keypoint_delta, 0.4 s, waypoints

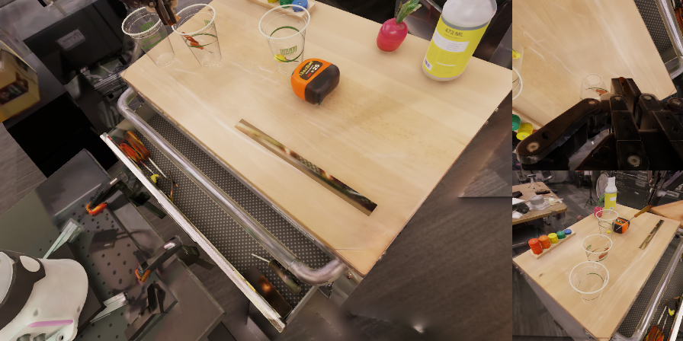R -177 230 397, -11 97 23, -98 -7 -19, 8. Camera 451, -18 86 47, 98 20 0

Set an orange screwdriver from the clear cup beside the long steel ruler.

R578625383430464560453467546
